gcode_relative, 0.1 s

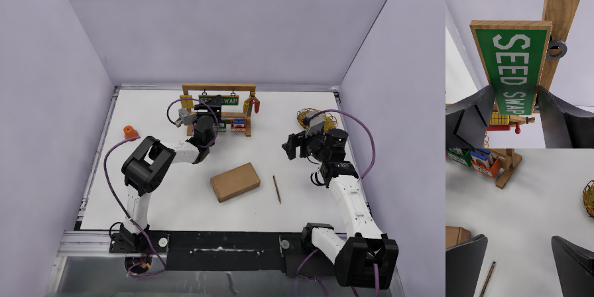R 330 -253 199, 81 40 -43, 44 -90 0, 78. L 509 33 196, 100 0 0, 0 0 100, 55. Camera -149 10 974, 50 0 -87, 1 -100 1

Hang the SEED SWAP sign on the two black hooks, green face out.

T1 G91 G1 X0.0 Y0.0 Z0.0 A0.0 B0.0 C0.0 S78.8
T2 G91 G1 X0.8 Y0.0 Z0.0 A0.0 B0.0 C0.0 S42.4
